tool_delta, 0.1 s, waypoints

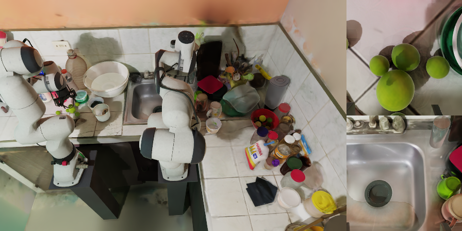R 40 780 957, -3 87 49, 100 0 5, 88. L -725 1105 976, -1 100 0, 66 0 75, 76. Camera 1189, 0 78 62, 100 0 0

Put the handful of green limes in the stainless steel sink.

L503498546500499500499
